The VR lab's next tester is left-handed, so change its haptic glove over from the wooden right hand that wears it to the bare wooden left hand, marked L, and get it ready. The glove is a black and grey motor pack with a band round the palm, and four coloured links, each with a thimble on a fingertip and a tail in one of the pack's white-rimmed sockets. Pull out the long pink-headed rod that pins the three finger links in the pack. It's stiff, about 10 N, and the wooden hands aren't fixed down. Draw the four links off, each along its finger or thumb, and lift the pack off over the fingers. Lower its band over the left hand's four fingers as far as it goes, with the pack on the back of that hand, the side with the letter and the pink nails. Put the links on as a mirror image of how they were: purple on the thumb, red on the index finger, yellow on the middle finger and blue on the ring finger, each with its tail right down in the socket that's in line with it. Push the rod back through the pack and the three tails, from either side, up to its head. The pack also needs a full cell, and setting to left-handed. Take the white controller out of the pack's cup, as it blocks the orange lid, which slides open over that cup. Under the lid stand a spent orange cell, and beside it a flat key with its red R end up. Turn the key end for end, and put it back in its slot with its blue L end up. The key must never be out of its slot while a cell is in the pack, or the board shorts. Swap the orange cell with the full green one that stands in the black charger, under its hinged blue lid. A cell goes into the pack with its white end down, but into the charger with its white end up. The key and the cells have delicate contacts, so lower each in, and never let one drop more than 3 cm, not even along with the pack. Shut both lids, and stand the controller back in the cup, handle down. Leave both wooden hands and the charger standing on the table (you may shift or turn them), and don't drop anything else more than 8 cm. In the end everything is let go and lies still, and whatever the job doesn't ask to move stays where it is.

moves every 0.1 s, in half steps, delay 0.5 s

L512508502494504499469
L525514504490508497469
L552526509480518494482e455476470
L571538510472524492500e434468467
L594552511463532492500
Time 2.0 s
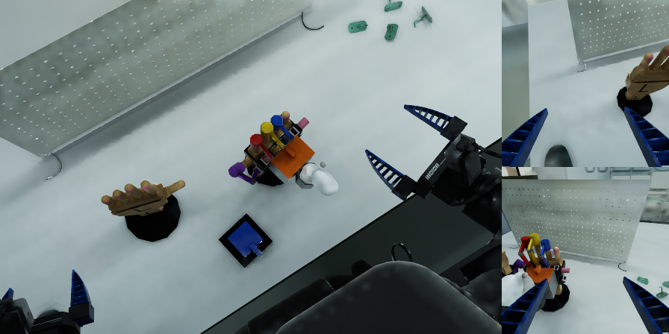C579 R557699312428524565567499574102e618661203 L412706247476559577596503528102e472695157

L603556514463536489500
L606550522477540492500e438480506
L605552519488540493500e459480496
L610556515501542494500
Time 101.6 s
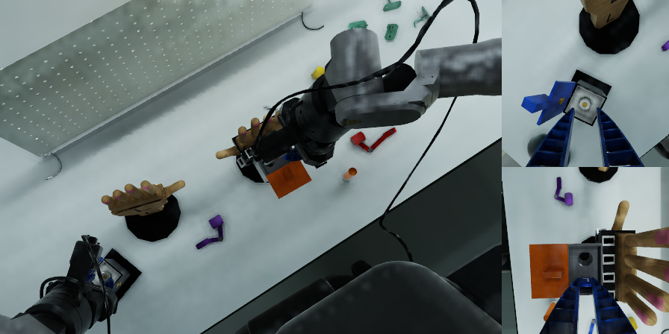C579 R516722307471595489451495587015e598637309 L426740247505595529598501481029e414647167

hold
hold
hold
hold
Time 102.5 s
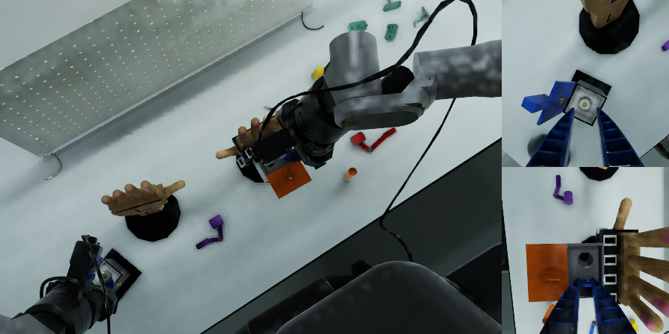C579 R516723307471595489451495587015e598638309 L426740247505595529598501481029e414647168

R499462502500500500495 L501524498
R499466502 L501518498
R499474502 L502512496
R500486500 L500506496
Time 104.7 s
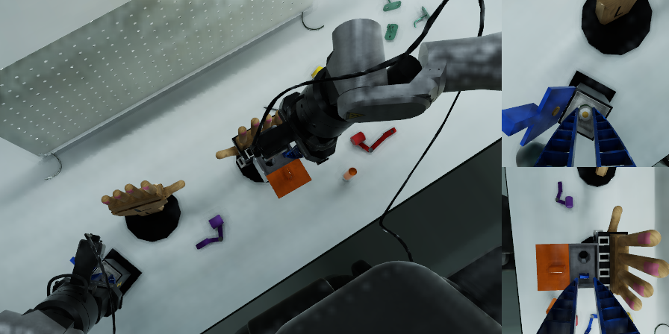C579 R515716307471595488451496587020e598634309 L426747248504595530599500486018e416653169

hold
hold
hold
R494490490495498509512 L498492499
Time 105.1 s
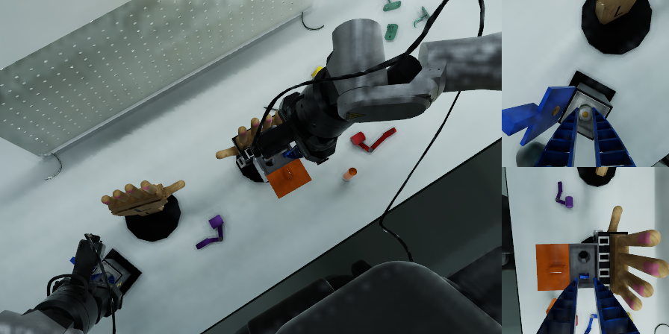C579 R515716307471595488451496587020e599634309 L426747248504595529599500486017e416653168

R489480483489498517512 L498486499
R481462467475498530507 L499472502
R473446456465498540500 L499460502
R471440456460498551500 L500450504
R471440453457498556500 L499446506
R476450456455498555500 L499444506
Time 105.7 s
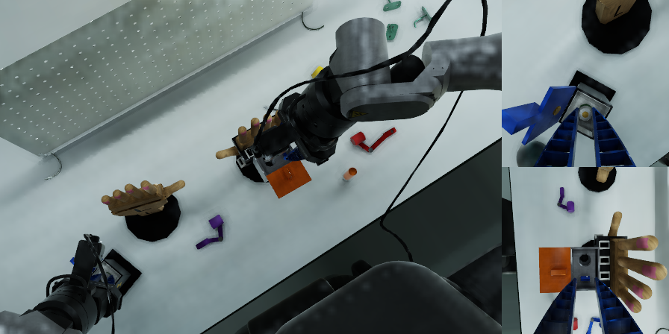C579 R514713305465592484450496587030e602634308 L426746247505596529599500486017e415651168

R478458457454498557500 L497444505
R476462456451498558500e506622458 L508442511506504497490
R474464455451498558500e487638452 L518440518512506490490
R473462461456498554500 L539438534521514477490
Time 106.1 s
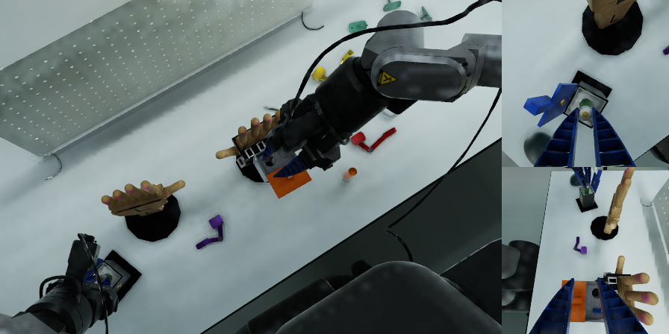C579 R507699293437565458445501584031e610638303 L426738247505596529599499486017e414646167

R476466465460496549500 L555440545529522466490e506484480
R481476476472498535500 L569438550542522459490e510504472
R486488484480500521500 L583438548550522456490
R493494492490500511500 L594442536555518459490
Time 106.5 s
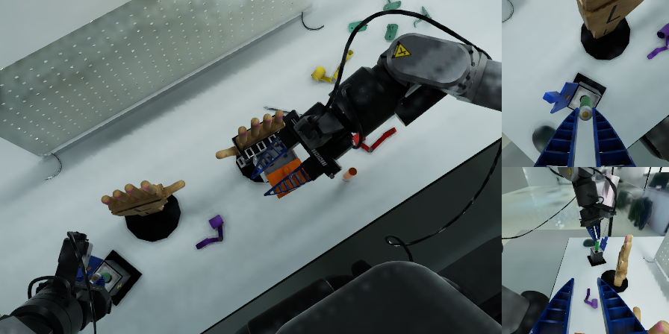C579 R502689283421517441440504580031e612655296 L428726249509594533599496484017e414639166

R497502496 L600440530560514459490
L603440518562514460490
L600436516565512462490
L586434513565510462490
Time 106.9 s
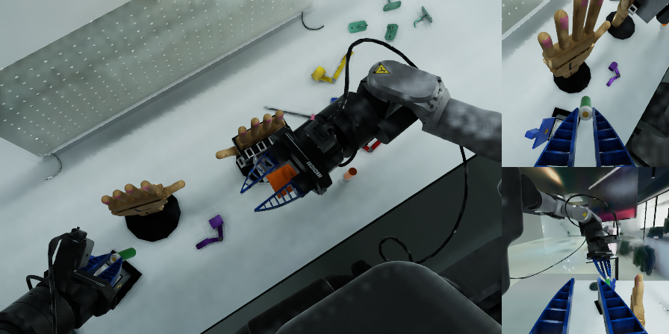C579 R498683278423483439437504578031e606671290 L444713259542574552589478460017e417640160

L575430508565512462490
L558434506558512463490
L550440504553512467490e581594552
L534456504539510478490e559564547
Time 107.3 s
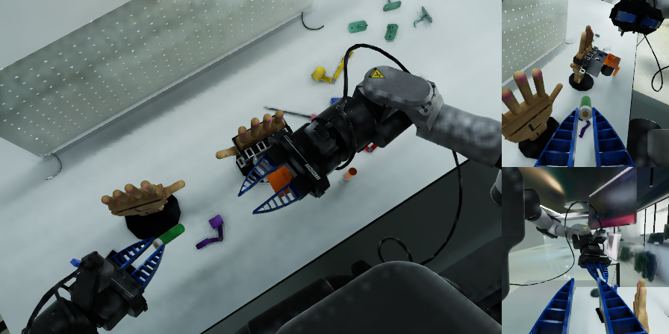C579 R498683277423481439437504578031e605673289 L465700264565530570576479439017e428661153

L522470505525506484490
L509484505513502493490
L504494502
hold
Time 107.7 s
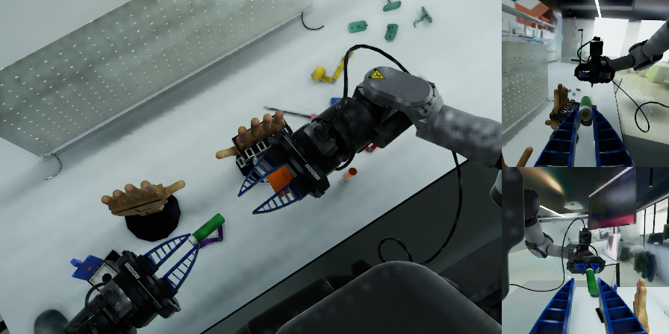C579 R498683277423481439438504578031e605674288 L479687264573482565565491425017e445684156

hold
R493500496
R489500492
R482500484
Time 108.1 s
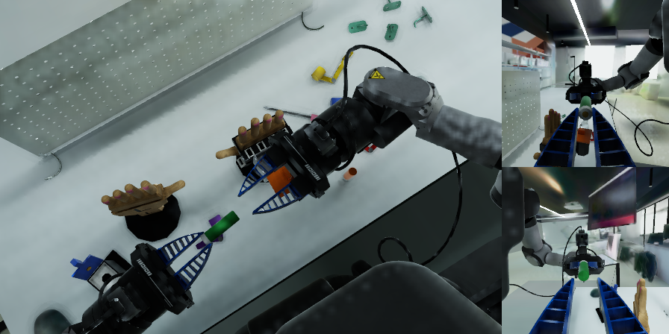C579 R498683277423481439438504578031e605674288 L482684264573470561563495422017e452691161

R477500479
R476498476501500498500
R479498480
R485498485
R489498490
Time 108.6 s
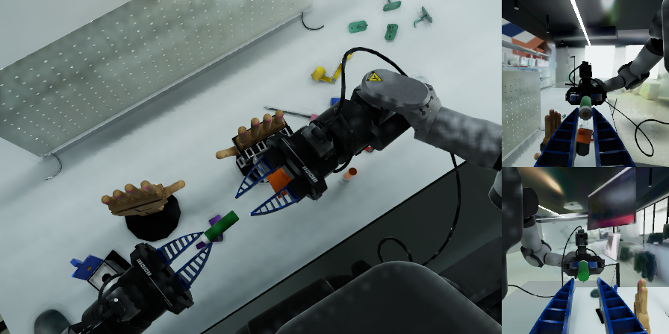C579 R496683276423481440438505578031e604674288 L482683264573470561563495422017e452691161

R496498495
hold
hold
hold
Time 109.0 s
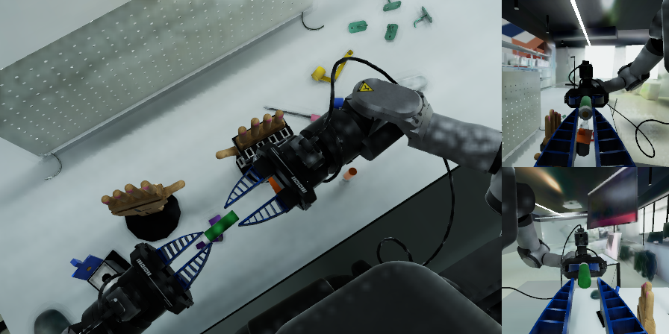C579 R492684272422481440438505578031e603675288 L482683264573470561563496422017e452691161

R498498499
R498496499
R498494499
R498494499
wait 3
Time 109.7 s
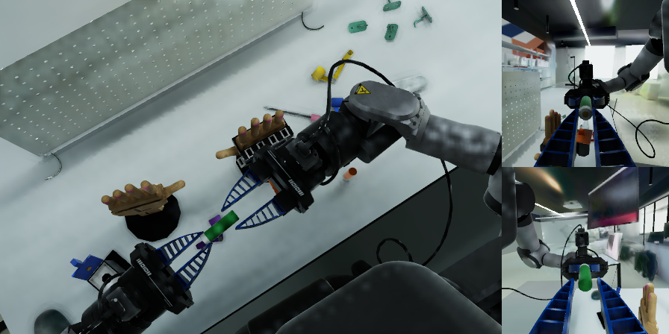C579 R491683271422481440438505578031e603676288 L482683264573470561563496422017e452691161

hold
hold
R502500501500500500492
R500500500500500500492
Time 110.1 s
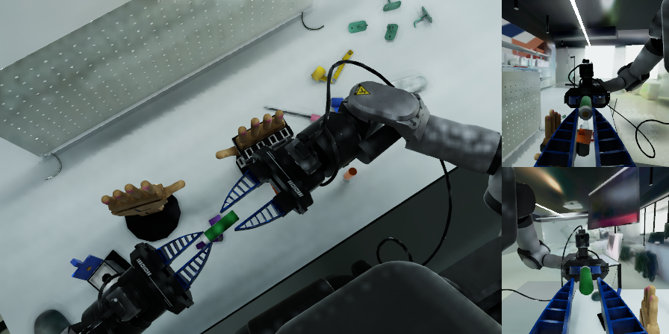C579 R491682271423482440438505578031e603676288 L482683264573470561563496422017e452691161

R500500500500500500484
R500500500500500500485
R500500500500500500487
R500500500500500500488
R500500500500500500492
R500500500500500500492
R500500500500500500492
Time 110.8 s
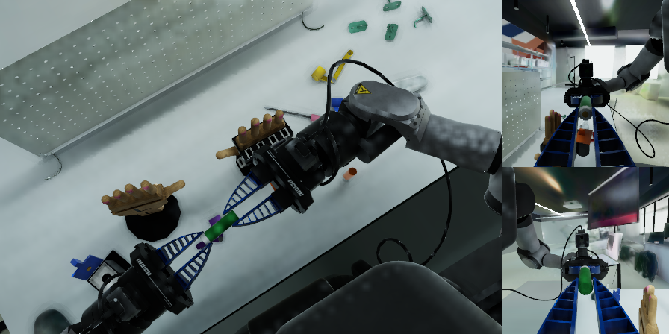C579 R491682271423482440438505578018e603675288 L482683265573470561563496422017e452691161

hold
hold
hold
L500500500500500500514
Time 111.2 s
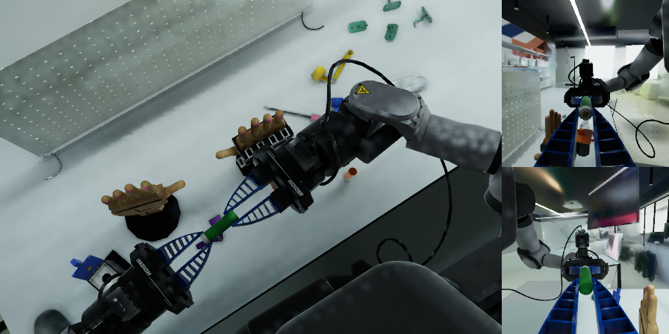C579 R491682271423482440438505578018e603675288 L482683265573470561563496422017e452691161

L500500500500500500513
L500500500500500500509
hold
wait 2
L495500497
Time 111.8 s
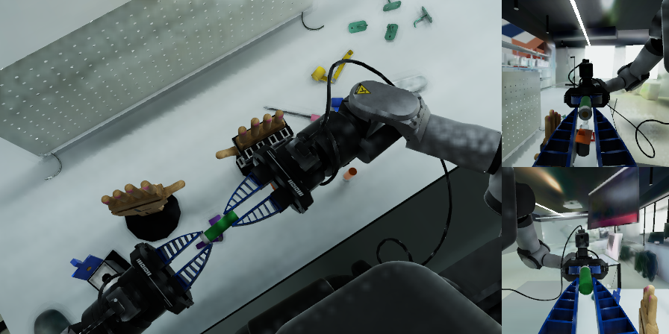C579 R491682271422482440438505578018e603675288 L482683264573470561563496422028e452691161

L489500494
R503502504503500495490 L472504481496500503500
R503504506504502488490 L458506469493500505500
R509506514510504472490 L440508459484498517500
R515508519515506458490 L428508456475496525500
R523510530523508444490 L420506454464494542500
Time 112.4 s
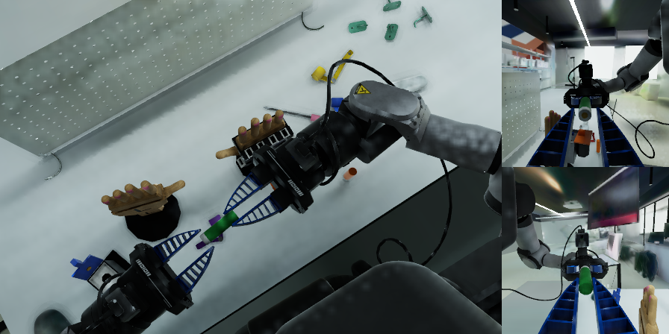C579 R491682271422482440438505578018e604674288 L482683264573469560563496422029e450690160

R527516535526510433490 L420508455457494552500
R529518547530510430490 L420508455452496556500
R528522553531512433490 L420508455450496557500
R527526564534516435490 L420508455451496558500
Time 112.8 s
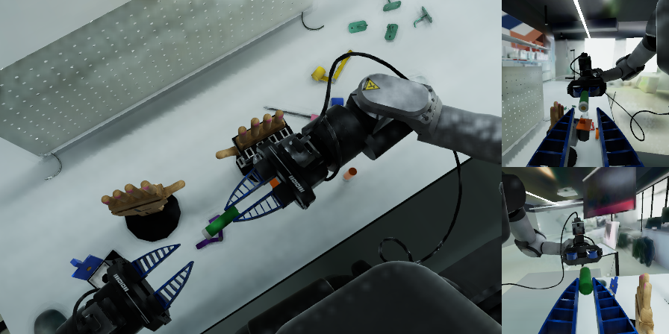C579 R492684275419501442443512581018e608663293 L470683256576483563563495423029e443680154

R527530569535516437490 L420508455451496558500
R529534565537520438490 L427506459456496554500
R526534554537524443490e429480532 L434502463461498547500
R523536534535522451490e422500531 L453502473472498532500
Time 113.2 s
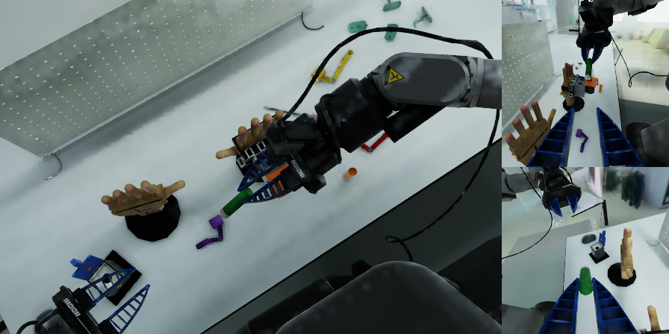C579 R498690284427552455461523589018e610638302 L454684248570533563568494427029e431655144

R517538523531520458490 L468500483482498522500
R512538511522512471490 L485502490492500511500
R506534505514506482490 L495502497
R504528500506504489490
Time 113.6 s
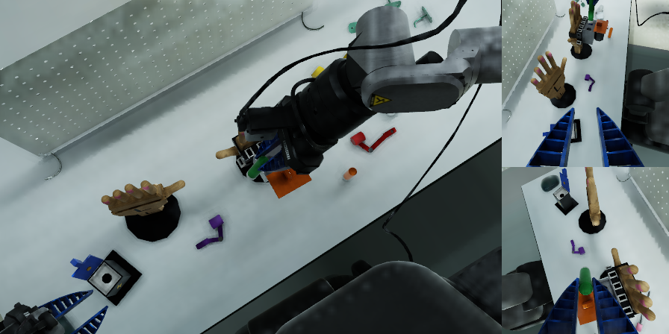C579 R505698299456588484488512599018e600625308 L438685239547574547572498431029e426634144

R499520497
R498510499e497492501
R501504498e500490500
hold
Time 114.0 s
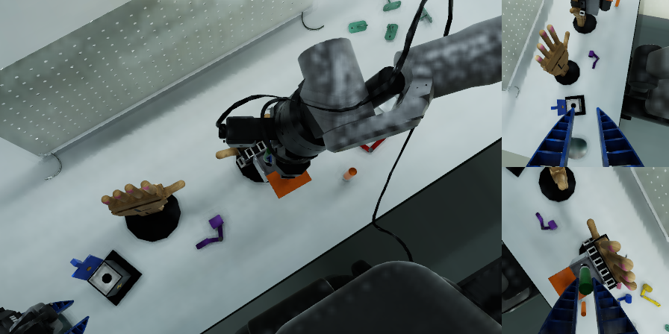C579 R508706303476597504501496600018e588626313 L434685237540582542572500431029e425629145

hold
hold
hold
R500504500499500502505
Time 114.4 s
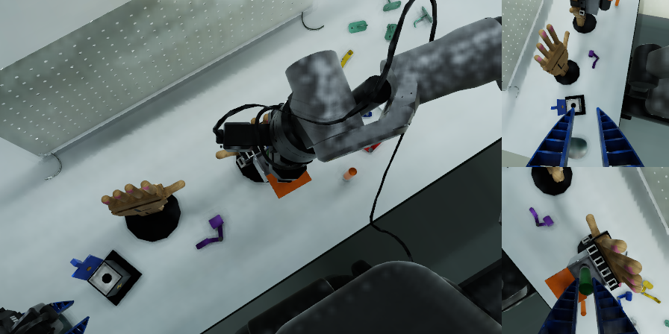C579 R508708303478597505501495600018e585627313 L434685237540582542572500431029e425629145

R500506500
R503510499
R501506498
R501506498
R500508500
R501510498e498492499
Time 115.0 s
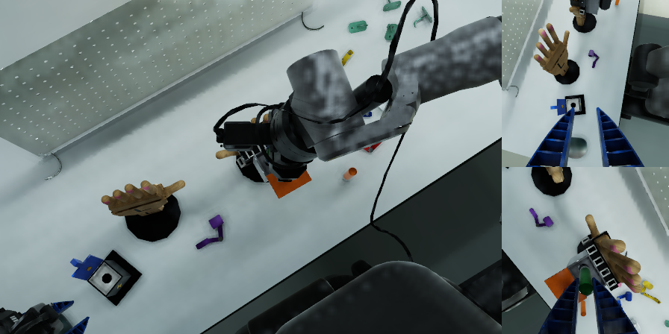C579 R508709303477597504501496600018e585626313 L434685237539582542572500431029e425629145

R499510497499498502500e498490499
R500508500
R502508501
R500508500
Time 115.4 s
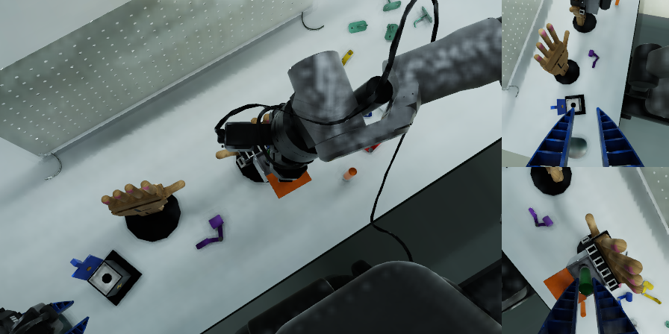C579 R509710303477597505501496600018e586626313 L434685237539582542573500431029e425629145

R500510500
R500510500
R498510499
R500510500
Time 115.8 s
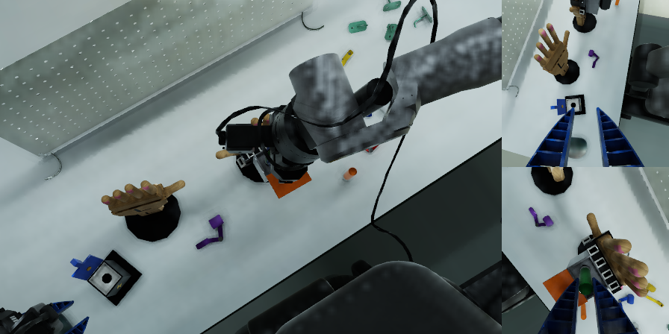C579 R508711303476597504500496600018e586626313 L434685237539582542573500431029e425629145

R500510500
R500512500
R500510500
R500510500
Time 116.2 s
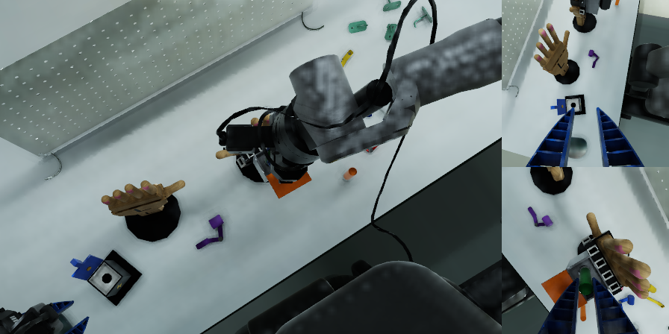C579 R508712303476597504500496600018e586626313 L434685237539582542573500431029e425629145

R500510500
R500510500
R500510500
R500512500
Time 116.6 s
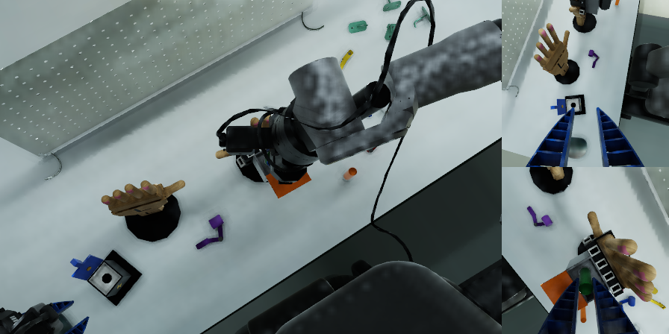C579 R508714303476597504500496600018e586627313 L434685237539582542573500431029e425629145

R500512500
R500510500
R500510500
R500510500
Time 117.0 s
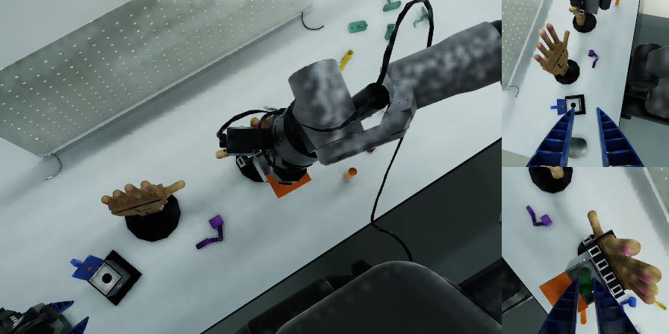C579 R508715303476597504500496600018e585628313 L434685237539582542573500431029e425629145

R500510500
R500510500
R500510500
R500510500
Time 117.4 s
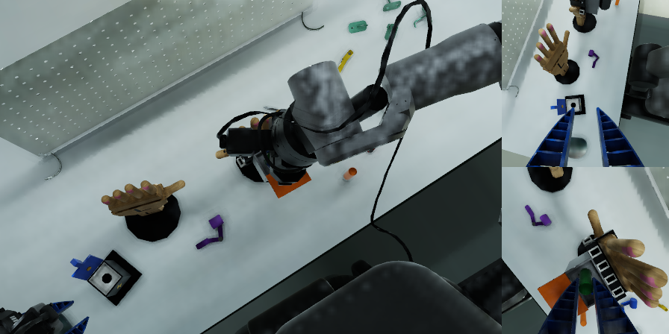C579 R508717303476597504500496600018e585629313 L434685237539582542573500431029e425629145

R500512500
R500512500
R500510500
R500512500
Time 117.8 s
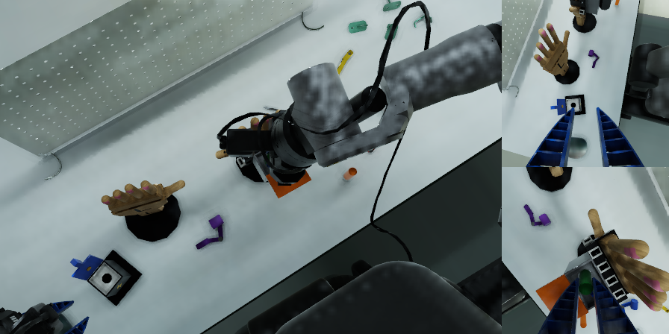C579 R508718303476597504500496600018e585629313 L434685237539582542573500431029e425629145

R500512500
R502512501
R502510501
R502512501
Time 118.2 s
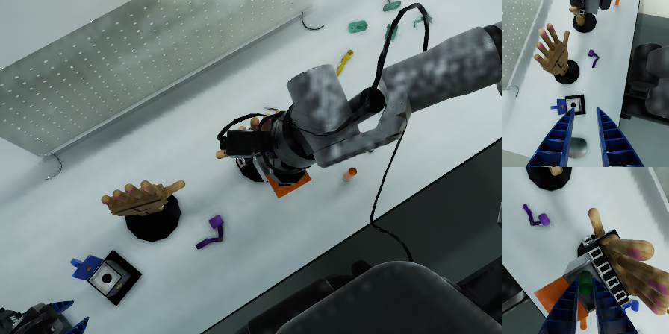C579 R508719303476597504500496600018e585630313 L434685237539582542573500431029e425629145

R502512501
R502512501
R502512501
R502510501
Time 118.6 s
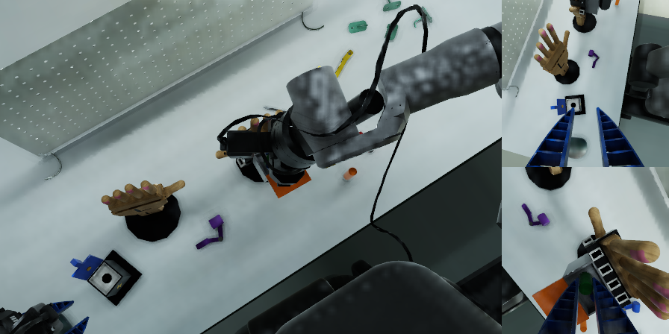C579 R508721303476597504500496600018e585631313 L434685237539582542573500431029e425629145

R502506501
R502504501
hold
hold
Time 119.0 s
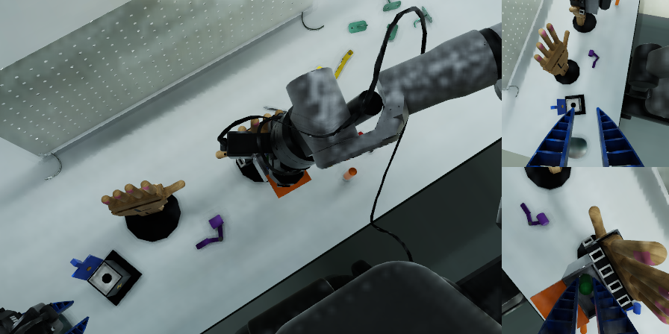C579 R508722303476597504500496600018e584632313 L434685237539582542573500431029e425629145

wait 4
R500500500500500500514
hold
R499490497
R497482496498500499492
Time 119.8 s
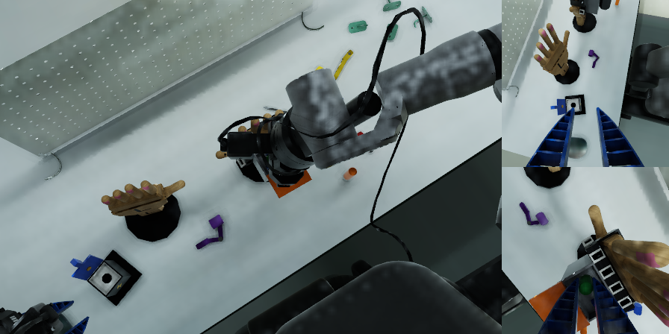C579 R508723303476597504500496600018e584632313 L434685237539582542573500431029e425629145

R497468494494496503495
R496458495490494511495
R495458497482490522500
R496464491475484530500
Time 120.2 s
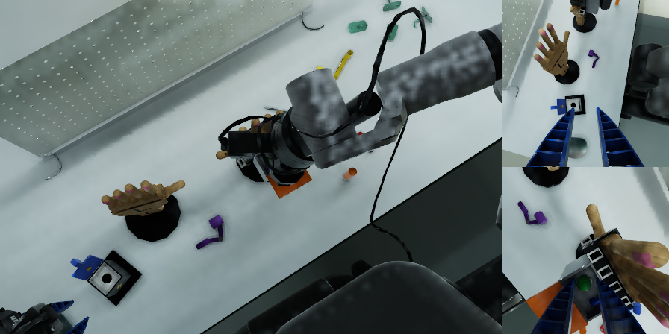C579 R509723303477597504501496600029e585631313 L434685237539582542573500431029e425629145

R508476493479480539500
R512482490486476549500
R529492488498480546500
R537496490508484545500
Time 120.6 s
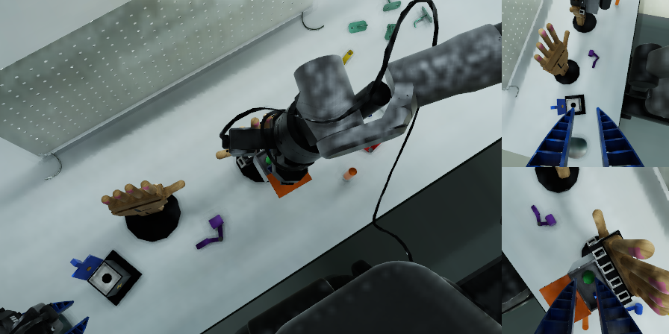C579 R508716300470595493493505600022e591629312 L434685237539582542573500431029e425629145

R538500484509490530500
R533502488509498518500
R518498491504498509500
R508500497
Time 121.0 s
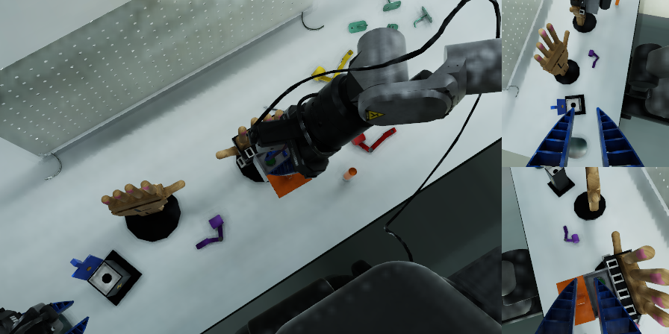C579 R509711298444579477472508596022e607627305 L434685237539582542573500431029e425629145

hold
hold
hold
hold
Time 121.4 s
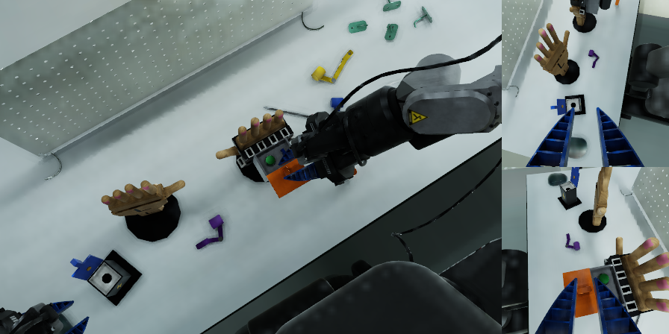C579 R516712295433571478466497594022e617625298 L434685237539582542573500431029e425629145

R499504502502502501510
R499512502502500501510
R501526498500500500506
R499536497
R499534497
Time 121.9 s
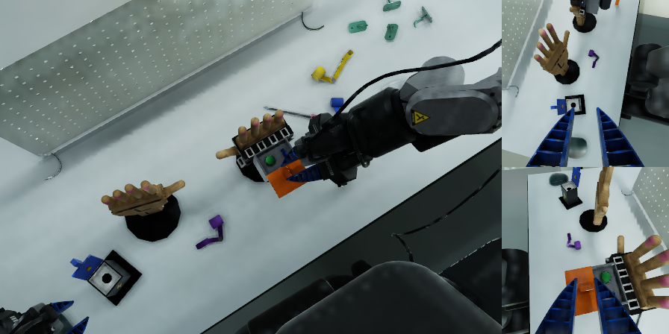C579 R515711295433571478466497594022e617625298 L434685237539582542573500431029e425629145

R499528497
R497516501
R497508501
R492502511
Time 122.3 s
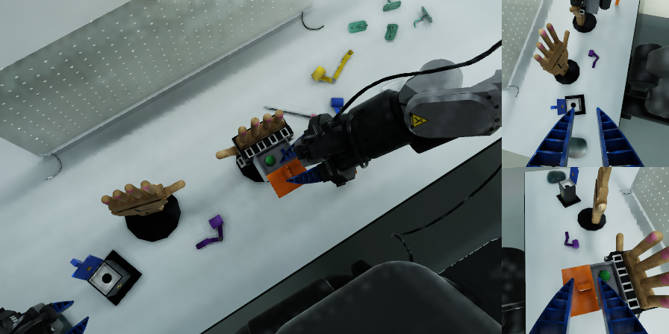C579 R515716296432571479467496594031e617627298 L434685237539582542573500431029e425629145

R488498519
R479496532
R472494540
R471494541
